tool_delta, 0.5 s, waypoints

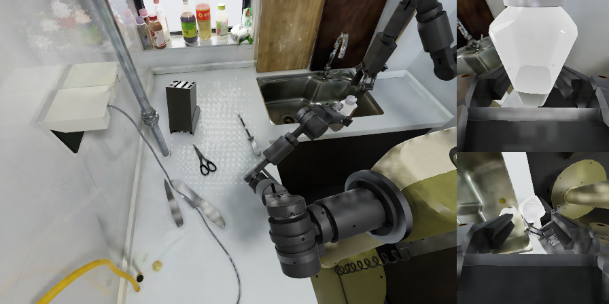R 511 566 692, 0 100 -1, -12 -1 -99, 60. L 515 702 692, 75 46 47, 53 -1 -85, 59. Camera 1008, 0 82 57, 100 0 0

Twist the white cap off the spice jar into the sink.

R505499548500500500502 L500500500500500500459
